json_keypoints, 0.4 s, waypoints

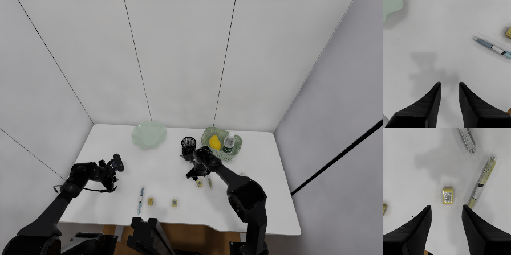R 315 -101 86, 2 2 -100, 50 -87 0, 42. L 256 289 151, 31 -9 -95, -82 -52 -22, 24. Camera -83 -67 965, 63 2 -78, 5 -100 2
{"right": {"points": [312.8, -103.0, 206.1, 299.7, -74.0, 86.3, 330.7, -128.2, 86.1]}, "left": {"points": [218.0, 299.7, 264.1, 237.5, 277.5, 145.7, 273.6, 300.4, 155.5]}}

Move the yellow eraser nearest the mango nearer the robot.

{"right": {"points": [312.5, -103.4, 201.9, 298.0, -76.9, 81.7, 328.7, -130.5, 82.0]}, "left": {"points": [211.9, 338.7, 292.9, 255.8, 303.1, 184.7, 271.4, 345.1, 186.5]}}
